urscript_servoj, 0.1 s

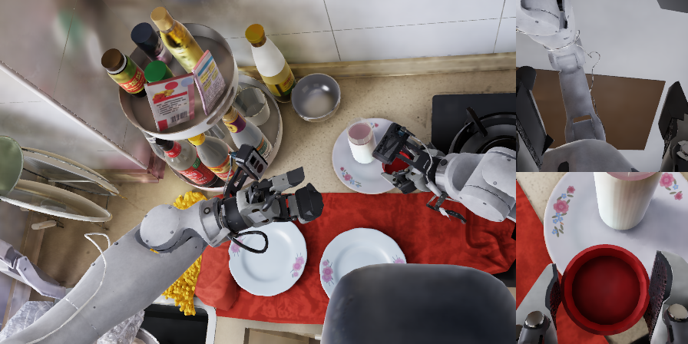R joints -9 -57 -2 -92 -15 1 30, 492 48 99, 37 69 -63, 87 -49 -2, 60. L joints 111 8 -96 -119 -99 -22 -45, 366 163 334, 33 -94 8, 17 15 97, 76. Camera 117 -10 1131, 31 30 -90, 10 -96 -28
servoj([-0.1534, -0.9963, -0.0327, -1.6089, -0.2533, 0.0175, 0.5149]) # right
rq_move(129) # right
servoj([1.9321, 0.1374, -1.6731, -2.0715, -1.7258, -0.3861, -0.7794]) # left
rq_move(95) # left

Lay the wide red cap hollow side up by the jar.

servoj([-0.1332, -1.0780, -0.0593, -1.4990, -0.2510, 0.0078, 0.5859]) # right
rq_move(215) # right
rq_move(96) # left
